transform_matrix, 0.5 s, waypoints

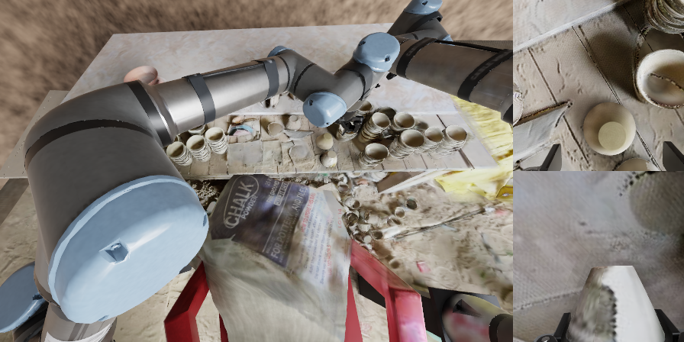R 846 -310 23, 12 14 -98, -77 64 -1, 75. L 555 -162 74, 18 -7 -98, -34 -94 0, 88. Camera 138 39 584, 40 10 -91, 11 -99 -6
right matrix: -0.627 -0.769 0.121 0.846 -0.757 0.639 0.137 -0.310 -0.182 -0.006 -0.983 0.023; gripper: 0.075
left matrix: 0.923 -0.339 0.181 0.555 -0.332 -0.941 -0.070 -0.162 0.195 0.005 -0.981 0.074; gripper: 0.088

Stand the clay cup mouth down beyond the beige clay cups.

right matrix: -0.719 -0.684 0.120 0.841 -0.668 0.728 0.152 -0.306 -0.192 0.029 -0.981 0.050; gripper: 0.035
left matrix: 0.935 -0.295 0.195 0.557 -0.270 -0.952 -0.146 -0.153 0.229 0.084 -0.970 0.087
